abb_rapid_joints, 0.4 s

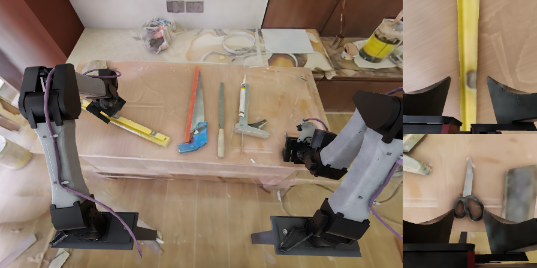R joints -13 126 21 57 -8 -9, 303 -361 23, 67 -1 -74, -2 -100 0, 62. L joints 8 142 89 -16 -30 -51, 474 439 44, 24 54 -81, 91 -41 -1, 79. Camera -29 2 759, 49 2 -87, 2 -100 -1
T_ROB_R: MoveAbsJ [-12.9,126.3,21.4,56.8,-8.1,-8.7], vmax, fine, tool0;
T_ROB_R: g_MoveTo 61.5;
T_ROB_L: MoveAbsJ [8.1,141.9,88.9,-15.9,-30.2,-51.4], vmax, fine, tool0;
T_ROB_L: g_MoveTo 79.4;

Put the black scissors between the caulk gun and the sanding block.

T_ROB_R: g_MoveTo 20.7;
T_ROB_L: MoveAbsJ [7.9,144.6,88.0,-12.6,-30.1,-51.1], vmax, fine, tool0;
T_ROB_L: g_MoveTo 78.1;
